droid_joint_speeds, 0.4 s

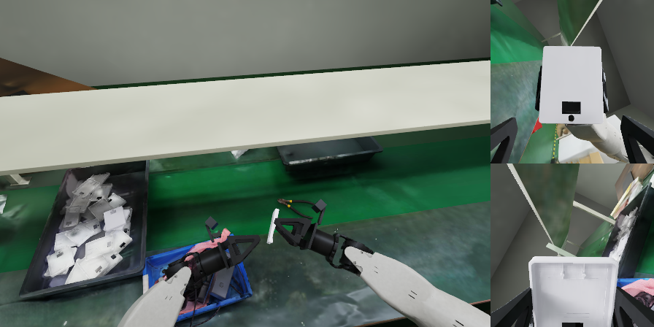R joints -13 -43 46 98 -101 -17 33, 509 -27 263, 37 91 16, 42 -1 -91, 67. L joints -5 30 -23 -100 82 32 35, 469 35 243, 37 -91 17, -42 0 91, 89. Torso joints -211. Base. Camera 156 60 837, 71 0 -70, -1 -100 0

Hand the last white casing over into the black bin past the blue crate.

[0.00, 0.00, 0.00, 0.00, 0.00, 0.00, 0.00, 0.71, 0.11, -0.15, -0.09, 0.04, -0.03, 0.00, -0.11, 0.00, 0.000, 0.000, 0.000, 0.000]
